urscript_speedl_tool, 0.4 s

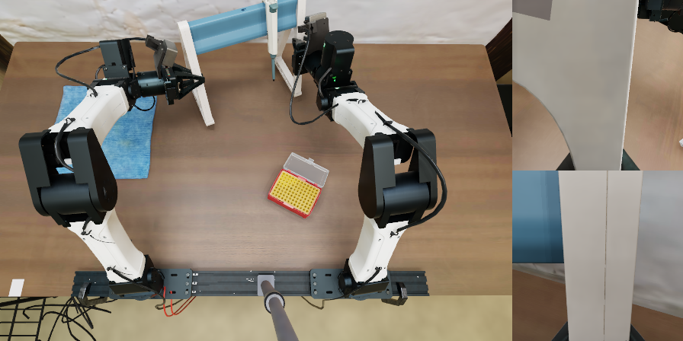R 118 600 540, -34 30 89, 94 4 35, 22. L -136 604 428, 93 23 30, 36 -34 -87, 14. Camera 788, 1 95 30, 100 -1 0

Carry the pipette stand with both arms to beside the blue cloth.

speedl(in_tool([-0.044, -0.015, 0.021, 0.01, 0.02, -0.01]), a=5) # right
rq_move(255) # right
speedl(in_tool([-0.050, -0.027, -0.003, 0.00, 0.01, 0.01]), a=5) # left
rq_move(255) # left
